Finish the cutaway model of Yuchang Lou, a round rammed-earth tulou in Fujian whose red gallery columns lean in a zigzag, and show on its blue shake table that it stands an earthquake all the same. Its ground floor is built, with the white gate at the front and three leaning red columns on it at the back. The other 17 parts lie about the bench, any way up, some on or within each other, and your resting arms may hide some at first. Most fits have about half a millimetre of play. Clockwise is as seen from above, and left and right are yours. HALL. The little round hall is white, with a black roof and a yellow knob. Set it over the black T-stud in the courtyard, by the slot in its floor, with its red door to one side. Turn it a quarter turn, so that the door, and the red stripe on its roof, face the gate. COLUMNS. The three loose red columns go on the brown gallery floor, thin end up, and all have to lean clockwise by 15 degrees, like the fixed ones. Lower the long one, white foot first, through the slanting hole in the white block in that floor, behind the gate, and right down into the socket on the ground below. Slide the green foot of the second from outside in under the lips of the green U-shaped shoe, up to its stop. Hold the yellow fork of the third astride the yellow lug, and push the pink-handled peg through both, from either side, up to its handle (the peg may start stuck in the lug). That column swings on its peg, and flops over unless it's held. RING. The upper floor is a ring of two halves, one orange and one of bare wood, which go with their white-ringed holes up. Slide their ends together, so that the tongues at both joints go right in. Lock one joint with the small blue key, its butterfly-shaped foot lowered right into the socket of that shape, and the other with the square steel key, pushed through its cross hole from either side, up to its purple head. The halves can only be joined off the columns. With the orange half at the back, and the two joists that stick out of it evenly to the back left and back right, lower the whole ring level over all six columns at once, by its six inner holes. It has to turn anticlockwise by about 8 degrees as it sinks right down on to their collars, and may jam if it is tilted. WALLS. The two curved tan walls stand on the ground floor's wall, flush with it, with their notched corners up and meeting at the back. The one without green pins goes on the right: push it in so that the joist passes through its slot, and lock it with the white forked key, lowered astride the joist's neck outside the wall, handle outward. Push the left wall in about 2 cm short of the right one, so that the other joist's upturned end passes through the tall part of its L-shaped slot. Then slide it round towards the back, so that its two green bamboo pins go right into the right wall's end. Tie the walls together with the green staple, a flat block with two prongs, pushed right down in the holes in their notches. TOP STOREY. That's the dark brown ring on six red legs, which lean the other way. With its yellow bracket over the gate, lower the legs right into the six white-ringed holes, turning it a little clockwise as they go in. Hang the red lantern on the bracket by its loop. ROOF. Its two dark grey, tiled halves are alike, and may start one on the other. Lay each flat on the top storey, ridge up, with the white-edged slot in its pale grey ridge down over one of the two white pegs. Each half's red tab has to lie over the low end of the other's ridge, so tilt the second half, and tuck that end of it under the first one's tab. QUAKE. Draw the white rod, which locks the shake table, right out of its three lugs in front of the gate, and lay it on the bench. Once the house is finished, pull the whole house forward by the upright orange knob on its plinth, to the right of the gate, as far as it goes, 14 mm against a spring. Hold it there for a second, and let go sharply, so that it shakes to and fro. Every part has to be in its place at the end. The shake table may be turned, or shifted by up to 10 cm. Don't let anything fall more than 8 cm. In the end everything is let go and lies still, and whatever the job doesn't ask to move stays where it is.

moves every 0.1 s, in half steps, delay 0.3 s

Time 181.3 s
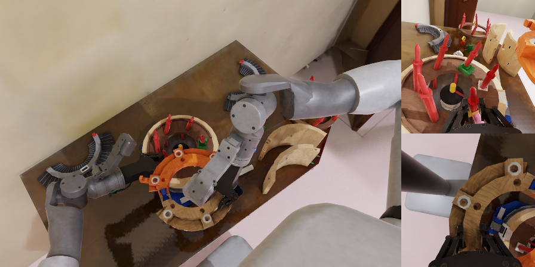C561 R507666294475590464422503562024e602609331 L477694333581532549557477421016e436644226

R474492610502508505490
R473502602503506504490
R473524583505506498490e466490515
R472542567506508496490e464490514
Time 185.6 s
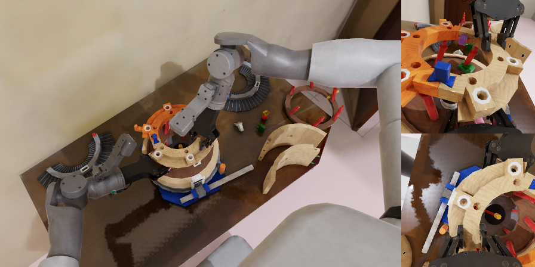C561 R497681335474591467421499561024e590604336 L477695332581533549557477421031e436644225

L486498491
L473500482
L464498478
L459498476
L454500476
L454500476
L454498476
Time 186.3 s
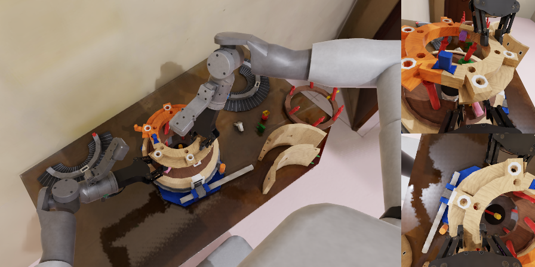C561 R497681335474591467421499561024e590604336 L472695329581533549557476421031e434643223

L459496480
L464498483e483482494
L478498490e486484498
L487504494
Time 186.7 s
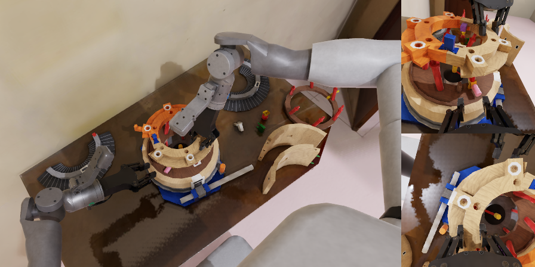C561 R497681335474591467421499561024e590604336 L464695324581533549557476421031e432642220

hold
hold
hold
hold
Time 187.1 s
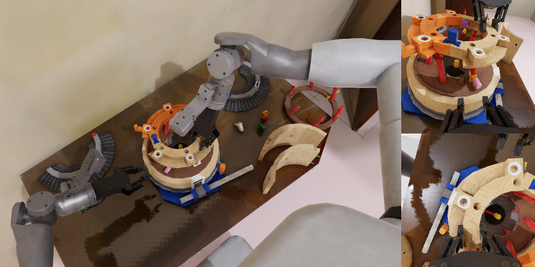C561 R497681335474591467421499561024e590604336 L460695322581533549557476422031e430640220

R500504500
R501508503502498501490
R501512503
R503514504500496500490
R503514504498494499490e489490504
R503514504e489486504
R502512505501496498490
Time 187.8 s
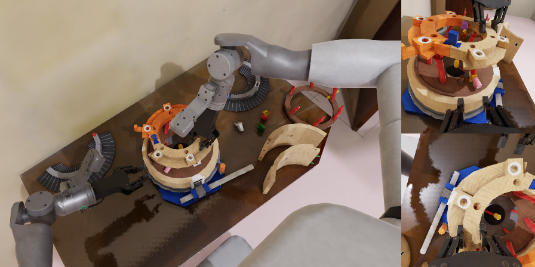C561 R497682335474591467420498560024e590604336 L460694322581533549557477421031e430640220

R502510505502496501490
R503512504502496501490
R503512504500496500490
R503514504498496499490
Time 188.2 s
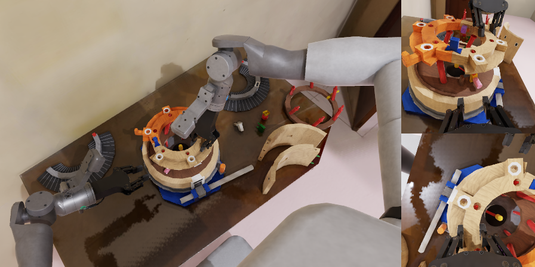C561 R498684336475591466418499557024e588602336 L460694322581533549557477421031e430640220

R501514503500496500490e488490503
R502510501e492488503
R501502503
hold
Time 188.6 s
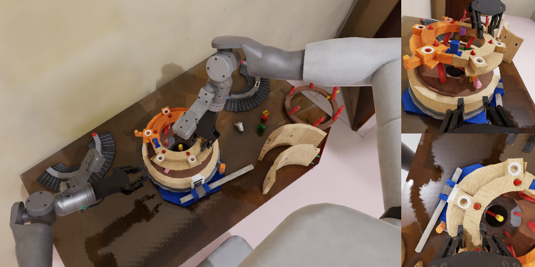C561 R498686336476590465416499555024e587603337 L460694322581533549557477421031e430640220

hold
hold
hold
R502502501500500500514 L486492493500498500540
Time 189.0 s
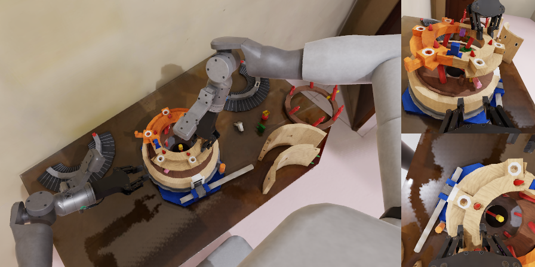C561 R498687336476591465416499554024e586601337 L460694322581533549557477421031e430640220

R502502501500500500509 L469484487500496500540
R502494501500500500506 L444474473503484504530
R502486501 L431468463504470506511
R502466501 L422472445505448509500
R501448498e504468500 L423472434506432510500
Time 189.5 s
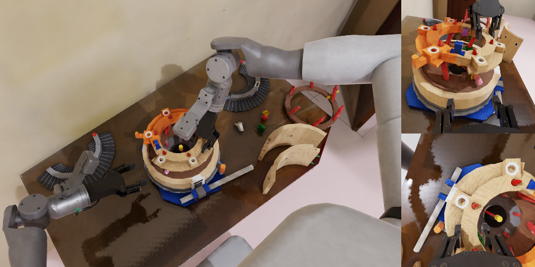C561 R498687336476591465416498554033e586601337 L455692321579533552560477423066e428639214

R510446503500502500500e517466497 L433476428506424512500
R524454509501504498500 L444478433506420514500
R552472516499512502500 L453478435507422512500
R575486520499518502500 L457480437506424510500
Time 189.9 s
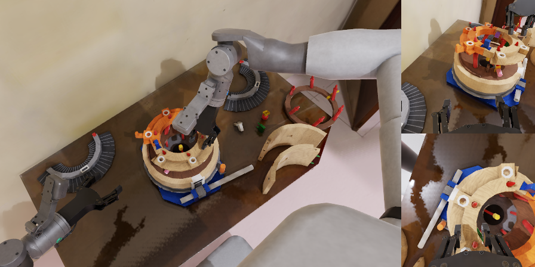C561 R498680336476591465416499554033e588598336 L436686312547534582588486456072e423634185

R603502530497528501500 L457482442505432509500
R619512533496534503500 L459482447505440509500
R635520538496544503500 L460482454505452507500
R638524536496548503500 L465484458505460504500
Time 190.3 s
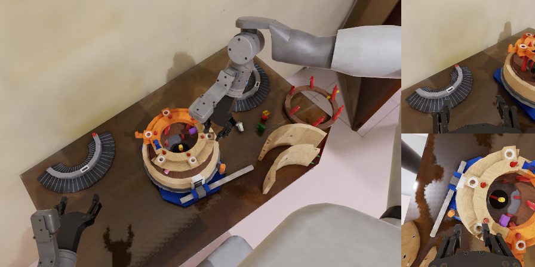C561 R510675340472590467422498563033e601596332 L422681300489531594599497513072e426627164

R643528536496552503500 L469488467503470504500
R643528536496554505500 L480488477503480504500e512514493
R635526534496550505500 L490494489502490501500e510512494
R628524533496544503500 L502500496
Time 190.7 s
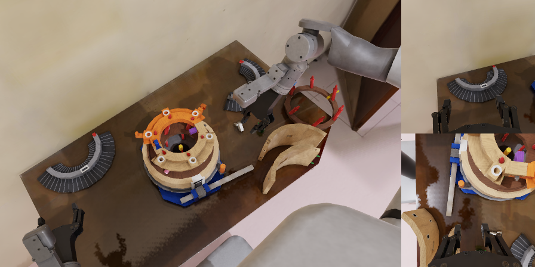C561 R537678349460589477445498584033e623597318 L411677290455527585589501546072e428627161

R614524531497534501500e526478455
R601526526497528501500e515472474
R583534518496520498500
R564538515496516498500
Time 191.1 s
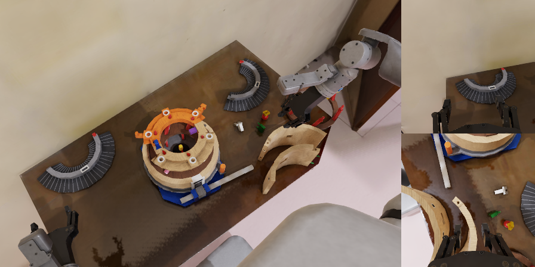C561 R563683357452587490476498597033e636598302 L409676288449525582585502552072e429629160

R531538508497510501500
R510536503
R502522496
R502508496
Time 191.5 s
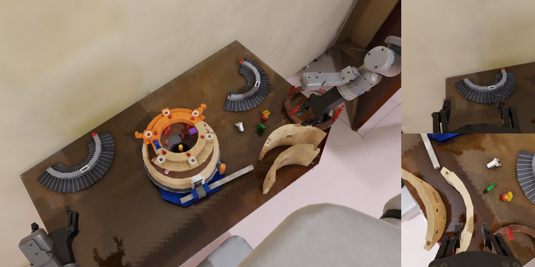C561 R577689361450586495489499599033e637595299 L410676288450526582585501552072e429629160

hold
hold
R495512497500502500500
R487524496
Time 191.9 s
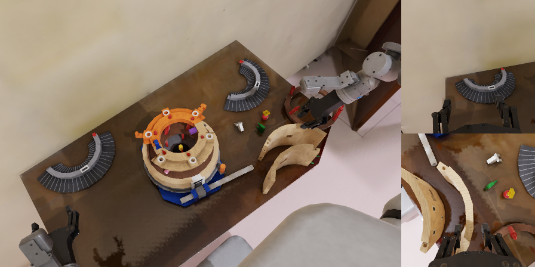C561 R577693361450586495490500600033e636595301 L410676288450526582585501552072e429629160

R482536491
R478540491
R481532493
R489522495
R496512498
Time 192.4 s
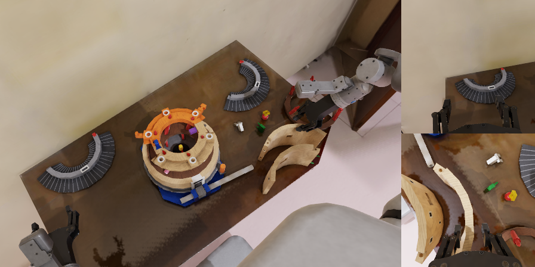C561 R574698361450586497491499600033e635595303 L410676288450526582585501552072e429629160

R499504497
R500500500498502499468
R500500500498502499468
R499500497500500500480
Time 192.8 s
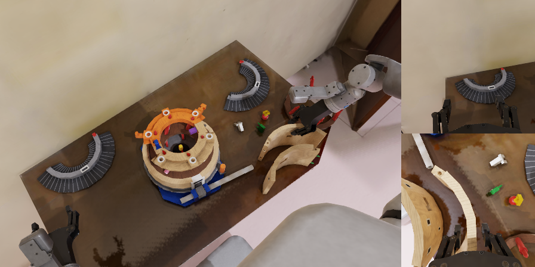C561 R572702361450586496491499600033e633596306 L410676288450526582585501552072e429629160

R500500500500500500488
R500500500500500500488
R500500500500500500488
R500488500
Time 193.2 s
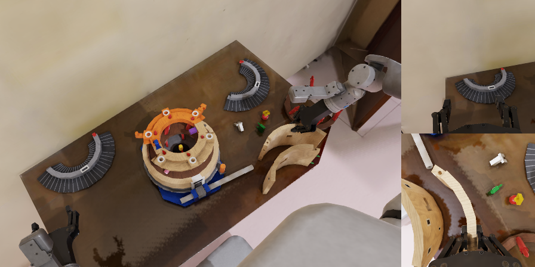C561 R572702361450586496492500600013e633596306 L410676288450526582585501552072e429629160

R501476498
R497466501
R494464504
R496476505
R496490505
R496496503
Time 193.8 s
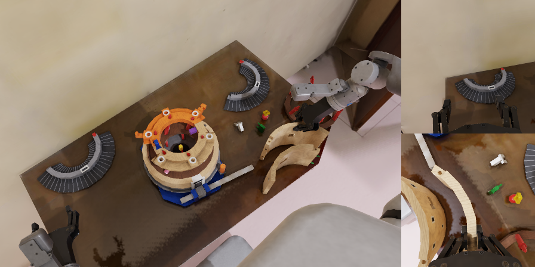C561 R573698360451587495492501600013e635596304 L410676288450526582585501552072e429629160

R497496501
R497498501
R496498503
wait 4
R496484505
R489468508502502501490
R468456525505506504490
R451454536505510507490
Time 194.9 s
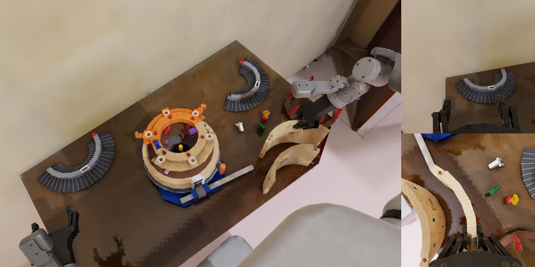C561 R573695360450587496492500600013e635595302 L410676288450526582585501552072e429629160

R431454551508514511490
R420458559509518513490
R414462563509520513490
R416466564507522512490
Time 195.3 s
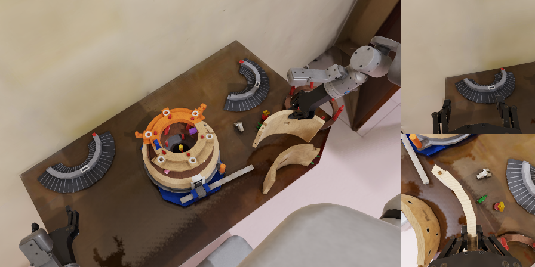C561 R566688366448585502498497600013e635596303 L410676288450526582585501552072e429629160

R416466564506524512490
R416466564506526512490
R418466560502530510490
R418468554497534510490
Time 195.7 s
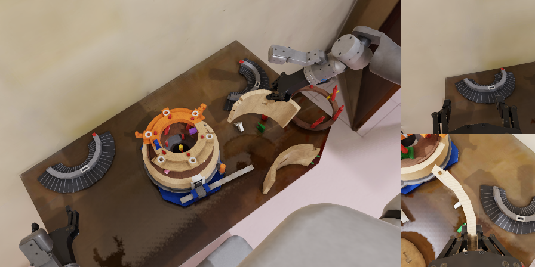C561 R549680380442580515515492599013e631597309 L410676288450526582585501552072e429629160

R421474535495532506490
R427482518491530500490
R419490488486524493490
R412492466483518490490e446524543
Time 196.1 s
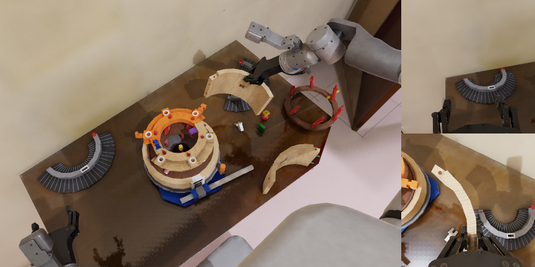C561 R533674392442576530539494592013e624598317 L410676288450526582585501552072e429629160

R411496450484508488490e443528539
R419508443486502489490
R438520445491498491490
R454524453
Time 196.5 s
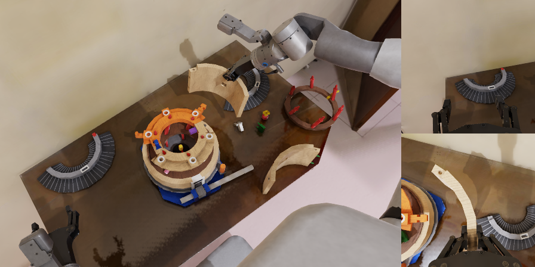C561 R517672390453582531555500583013e614600325 L410676288450526582585501552072e429629160

R473528465
R481526471
R491516482
R497508492
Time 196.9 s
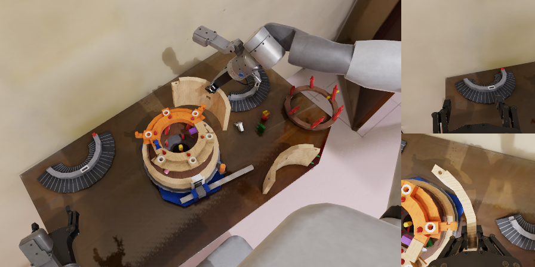C561 R506675380457586527555502583013e607603330 L410676288450526582585501552072e429629160

R501504498
hold
hold
hold
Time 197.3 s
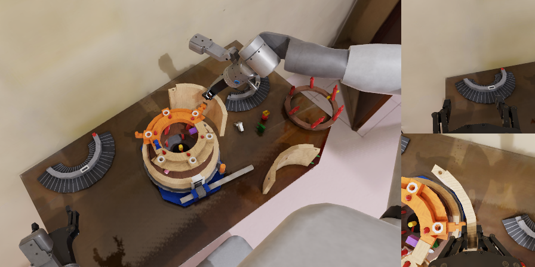C561 R504678377457586526555502583013e606604330 L410676288449526582585501552072e429629160

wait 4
R499498497498500499490
R499498497
R497498496
R495496496
R493496492
R492496494
R494496495
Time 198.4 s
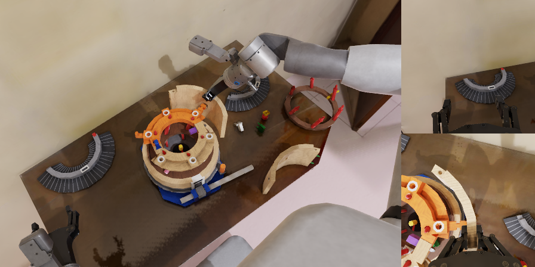C561 R504678376457587526555502583013e605604330 L410676288449526582585501552072e429629160

R494496495
R495496496
R495498497
R496498498
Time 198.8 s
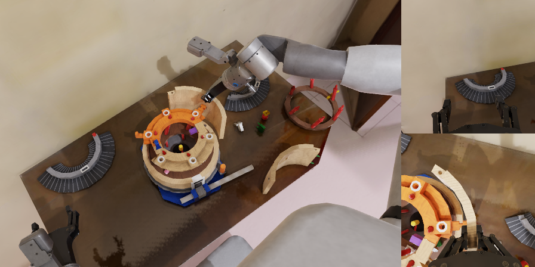C561 R503678375457587526555502583013e605604330 L410676288449526582585501552072e429629160

hold
hold
hold
R496498498
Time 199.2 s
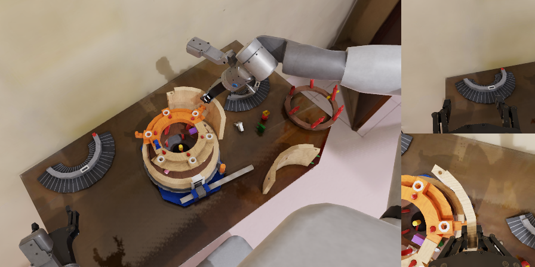C561 R503678375457587526555502583013e605604330 L410676288449526582585501552072e429629160

R495500496
R495500493
R494500490
R494500490
R493500492
R493500492501500498490
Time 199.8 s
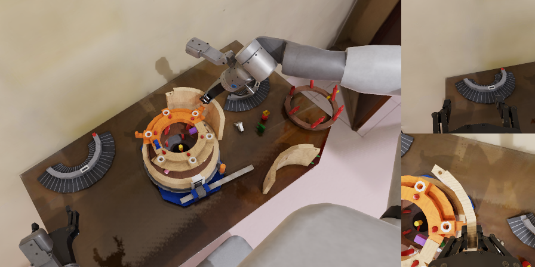C561 R502678374457587526555502583013e605605330 L410676288449526582585501552072e429629160

R494500490
R494500490
R494500490
R495502491503500499490
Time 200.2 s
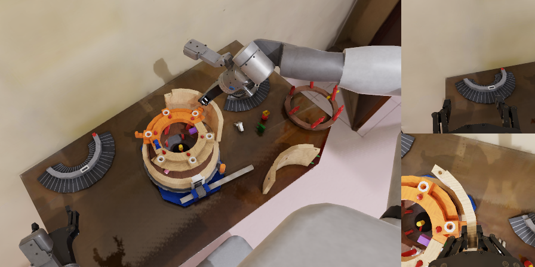C561 R501678372458587526556502583013e604605331 L410676288449526582585501552072e429629160

R494502490
R494502490
R495502491
R498502495
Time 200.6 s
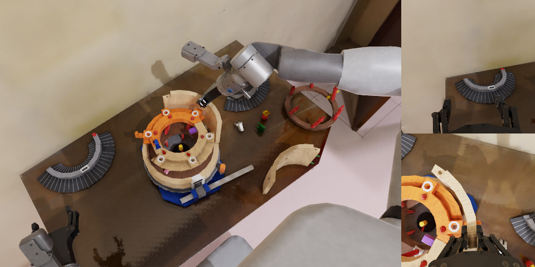C561 R500677371458586527556501583013e604605331 L410676288449526582585501552072e429629160

hold
hold
hold
R501502498501500498516
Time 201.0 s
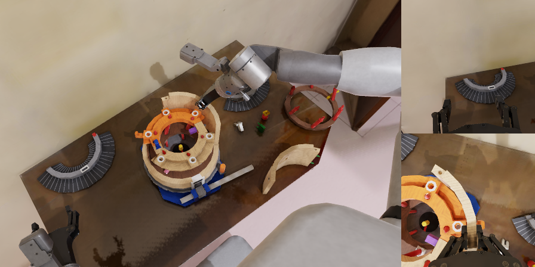C561 R499678370458586527555501583013e603605331 L410676288449526582585501552072e429629160

R501502498501500498516
R499500497500500500513
R500500500
hold
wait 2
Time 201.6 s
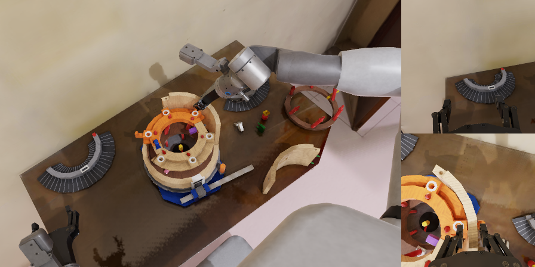C561 R499678369458586528555500583027e603605331 L410676288449526582585501552072e429629160

R505494498
R508486497
R515468492
R519452487
R531428486501502503507
R540412486501506503506
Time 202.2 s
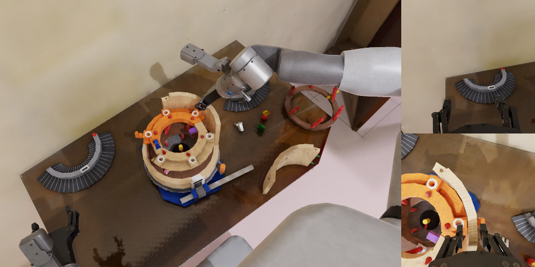C561 R500676368459587527556500583027e605604330 L410676288449526582585501552072e429629160

R549402495502514505500
R552402498504518506500
R554420504505522507500
R552438503505524507500
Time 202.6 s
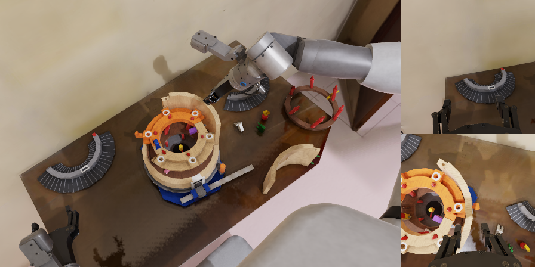C561 R508662365459587528559502581032e612600326 L410676288449526582585501552072e429629160

R553470501505524504500
R548492501505524504500
R547532498504524502500
R546562498504522502500
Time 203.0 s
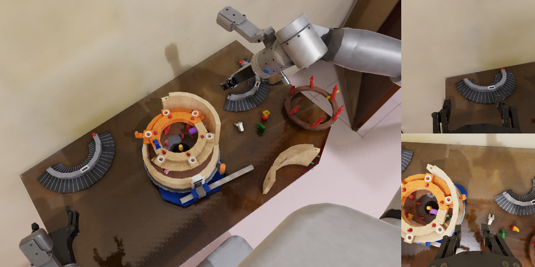C561 R519648365461584537571503570032e622597319 L410676288449526582585501552072e429629160

R546600493503518499500
R544624492501516498500
R541644489499514497500
R537650491499512497500
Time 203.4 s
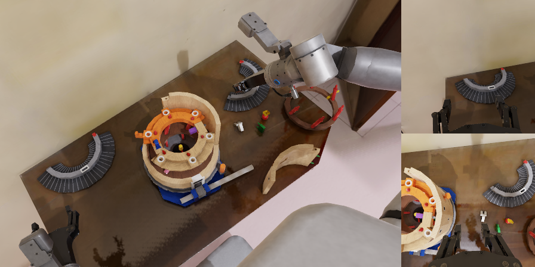C561 R528655367465581547582502557032e627597313 L410676288449526582585501552072e429629160

R533654491497510496500
R531648495499508497500
R526632497499506497500
R522620500497506496500
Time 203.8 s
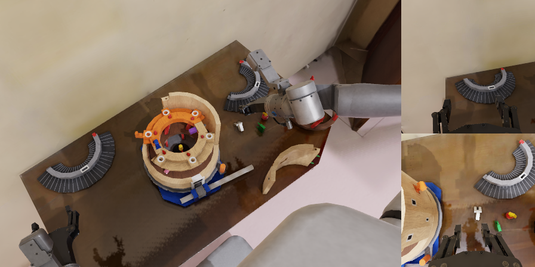C561 R534681367470580552587501549032e627598314 L410676288449526582585501552072e429629160

R514596507e474552516
R510582507502502496500e480552508
R508564506
R504550506
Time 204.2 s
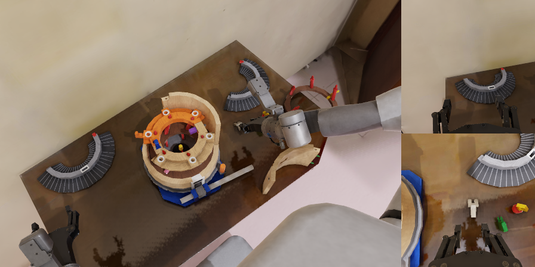C561 R538706368472580554589501545032e620605320 L410676288449526582585501552072e429629160

R502522510
R501508503
hold
hold
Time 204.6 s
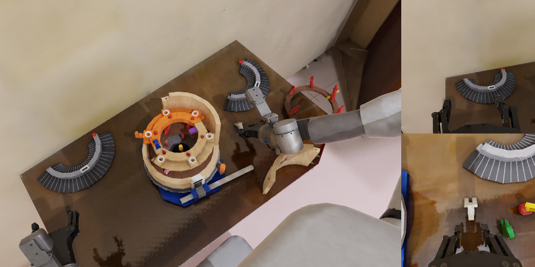C561 R538717369474580554590500544032e617612322 L410676288449526582585501552072e429629160

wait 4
R499512506500502500500
R496524513499504502500
R490532520
R491536522
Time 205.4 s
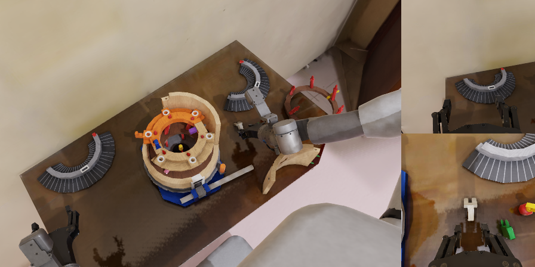C561 R538718370474580555590500544032e616613322 L410676288449526582585501552072e429629160

R493530519
R496522513
R497510505
R500504500
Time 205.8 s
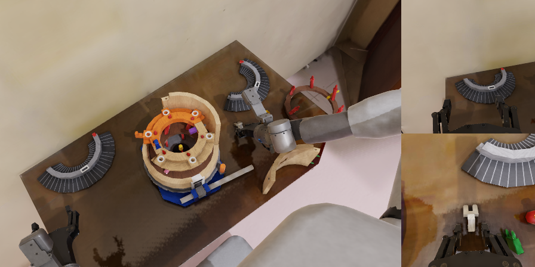C561 R537724374474580555591500542032e612617323 L410676288449526582585501552072e429629160

R501502498500500500468
R500502500500500500468
R500502500498500499480
R500500500498500499491
